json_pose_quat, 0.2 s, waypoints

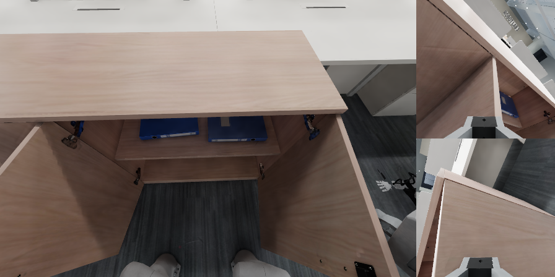R 224 -415 836, 82 29 -49, -37 -39 -84, 0. L 250 558 885, 78 -50 -39, -11 -71 69, 0. Camera 221 -11 1248, 48 -3 -88, -4 -100 1
{"right": {"position": [0.224, -0.415, 0.836], "rotation": [0.372, -0.761, 0.410, -0.339], "gripper": 0.000}, "left": {"position": [0.250, 0.558, 0.885], "rotation": [0.361, 0.825, 0.119, 0.418], "gripper": 0.000}}

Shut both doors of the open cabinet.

{"left": {"position": [0.254, 0.572, 0.861], "rotation": [0.386, 0.829, 0.122, 0.385]}}
